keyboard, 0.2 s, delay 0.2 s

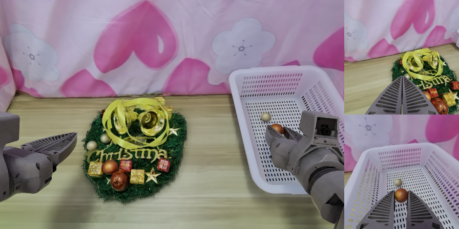R 258 506 269, 12 67 73, 99 0 -15, 33. L -241 416 213, 16 70 70, 97 1 -23, 0. Camera 563, -4 84 54, 100 4 0

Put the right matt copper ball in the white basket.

R> d1 x6
